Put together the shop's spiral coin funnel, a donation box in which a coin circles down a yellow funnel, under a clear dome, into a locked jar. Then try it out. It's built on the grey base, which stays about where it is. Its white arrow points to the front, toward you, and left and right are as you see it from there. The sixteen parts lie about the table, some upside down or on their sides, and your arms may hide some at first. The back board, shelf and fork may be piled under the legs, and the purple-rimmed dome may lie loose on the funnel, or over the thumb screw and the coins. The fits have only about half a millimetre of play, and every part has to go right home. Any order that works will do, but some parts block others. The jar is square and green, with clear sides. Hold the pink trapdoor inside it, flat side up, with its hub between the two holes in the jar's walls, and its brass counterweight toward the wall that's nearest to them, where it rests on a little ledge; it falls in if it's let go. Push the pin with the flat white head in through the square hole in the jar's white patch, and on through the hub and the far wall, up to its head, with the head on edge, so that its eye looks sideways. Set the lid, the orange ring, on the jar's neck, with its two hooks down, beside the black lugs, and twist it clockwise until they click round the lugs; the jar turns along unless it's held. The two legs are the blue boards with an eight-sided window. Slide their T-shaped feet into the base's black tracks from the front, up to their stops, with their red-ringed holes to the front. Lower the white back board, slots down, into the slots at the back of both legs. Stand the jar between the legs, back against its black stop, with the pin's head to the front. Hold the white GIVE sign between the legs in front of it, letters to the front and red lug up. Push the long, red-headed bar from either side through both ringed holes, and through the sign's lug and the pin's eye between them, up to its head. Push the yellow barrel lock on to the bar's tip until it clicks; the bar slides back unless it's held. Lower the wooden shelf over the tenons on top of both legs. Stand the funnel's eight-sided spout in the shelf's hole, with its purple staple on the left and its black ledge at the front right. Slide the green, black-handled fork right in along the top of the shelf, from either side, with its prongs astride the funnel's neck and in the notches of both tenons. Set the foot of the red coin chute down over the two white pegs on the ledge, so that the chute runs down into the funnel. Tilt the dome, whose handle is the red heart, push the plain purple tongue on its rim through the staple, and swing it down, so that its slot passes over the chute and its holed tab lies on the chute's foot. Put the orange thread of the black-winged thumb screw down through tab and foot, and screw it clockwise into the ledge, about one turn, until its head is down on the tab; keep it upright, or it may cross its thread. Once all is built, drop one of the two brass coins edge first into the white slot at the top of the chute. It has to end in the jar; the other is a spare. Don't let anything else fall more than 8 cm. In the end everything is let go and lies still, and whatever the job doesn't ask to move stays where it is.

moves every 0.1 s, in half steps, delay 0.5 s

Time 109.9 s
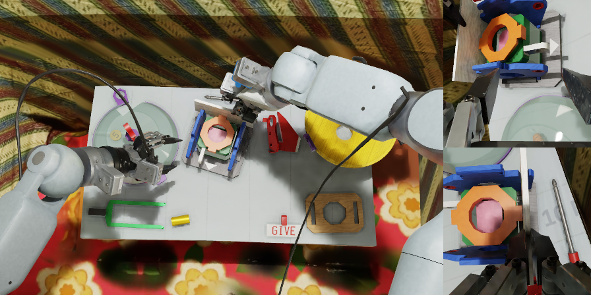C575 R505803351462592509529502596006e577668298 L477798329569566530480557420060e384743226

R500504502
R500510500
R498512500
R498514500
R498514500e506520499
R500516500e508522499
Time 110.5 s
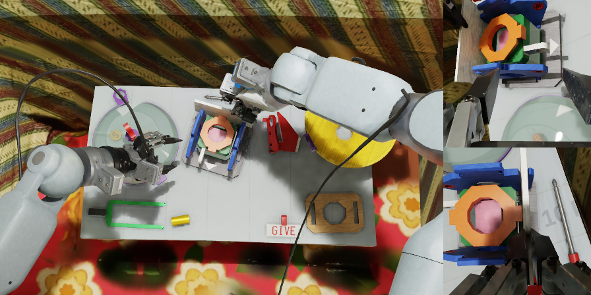C575 R505804351463592510528502596006e578670298 L477798329569566530480557420060e384743226

R500514502
R500514502
R500514502
R498510502
R498512502
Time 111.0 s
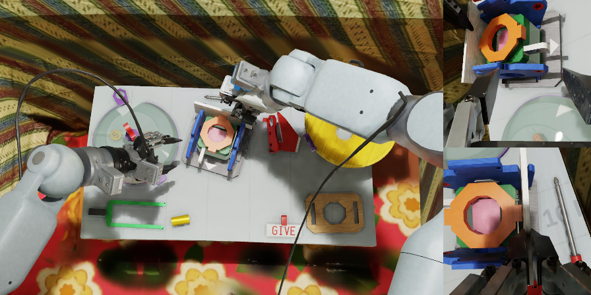C575 R505807351463592509528502596006e578673298 L477798329569566530480557420060e384743226

R498514502
R500514500e506520497
R500514500e508520497
R500514500
R500508502
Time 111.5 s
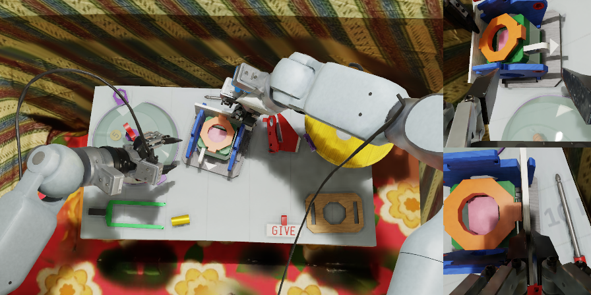C575 R505810351462592509529502596006e578676298 L477798329569566530480557420060e384743226

hold
hold
hold
R500502500500500500514
R500500500500500500510
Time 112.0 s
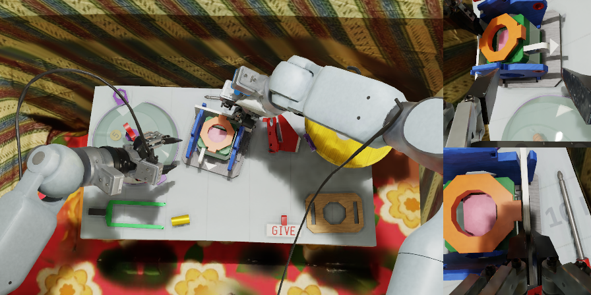C575 R505813351462592509529502596006e579679298 L477798329569566530480557420060e384743226

R500500500500500500508
hold
hold
hold
hold
hold
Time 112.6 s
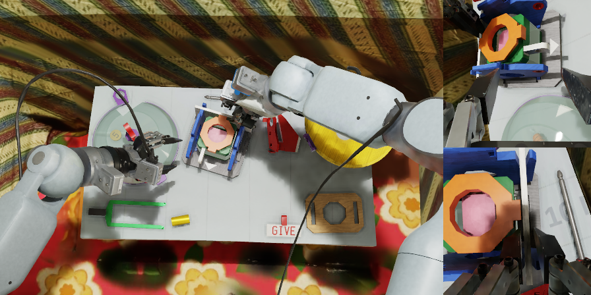C575 R505813351462592509529502596015e579679298 L477798329569566530480557420060e384744225

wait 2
R510474497 L543516470492494501500
R520450494 L585532440482490502500
R522446502506488497511 L618536412478492498500
R519456506509474493511 L613532419480492500500
R513472515515456487508 L612534417480492500500
R510480525519442484500 L612534417478490500500
R511484531522434480500e471486509 L611534417478490500500
R520484538526430477500e478490506 L611534419478490500500
R513486533524436478500 L611536419478490502500
